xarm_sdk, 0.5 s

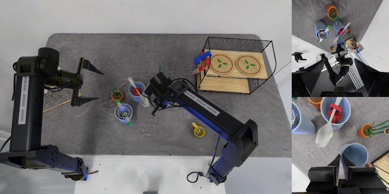R 315 -58 123, 24 14 -96, 80 -59 11, 3. L 299 189 308, 14 -75 -64, 88 -21 44, 90. Camera -7 2 887, 41 1 -91, 1 -100 -1
right.set_servo_cartesian([315.0, -58.1, 123.0, 173.3, -14.7, 55.0])
right.set_gripper_position(30)
left.set_servo_cartesian([298.6, 189.1, 307.5, 145.9, 39.0, 53.6])
left.set_gripper_position(810)

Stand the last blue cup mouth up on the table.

right.set_servo_cartesian([315.2, -59.8, 119.3, 173.0, -14.2, 54.6])
right.set_gripper_position(0)
left.set_servo_cartesian([298.5, 189.3, 307.4, 145.9, 39.0, 53.6])
left.set_gripper_position(816)
